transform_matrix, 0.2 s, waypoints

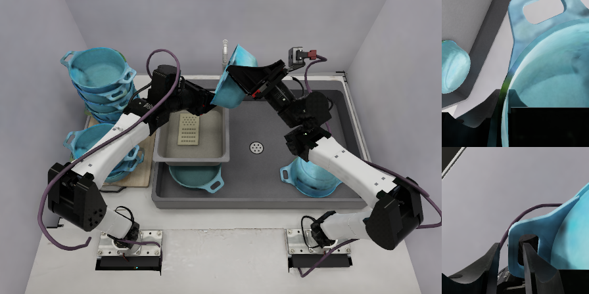R 294 -12 491, 56 68 47, 63 2 -78, 22. L 354 23 316, 60 -66 -46, 42 -23 88, 9. Camera -190 30 975, 50 -2 -87, -1 -100 2
right matrix: 0.543 0.625 0.560 0.294 -0.730 0.022 0.683 -0.012 0.415 -0.780 0.468 0.491; gripper: 0.022
left matrix: 0.682 0.421 0.598 0.354 0.717 -0.227 -0.659 0.023 -0.141 0.878 -0.457 0.316; gripper: 0.009

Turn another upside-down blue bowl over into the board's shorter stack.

right matrix: 0.550 0.614 0.567 0.294 -0.728 0.019 0.685 -0.012 0.410 -0.789 0.457 0.488; gripper: 0.023
left matrix: 0.683 0.421 0.597 0.353 0.717 -0.228 -0.659 0.023 -0.141 0.878 -0.457 0.316; gripper: 0.000
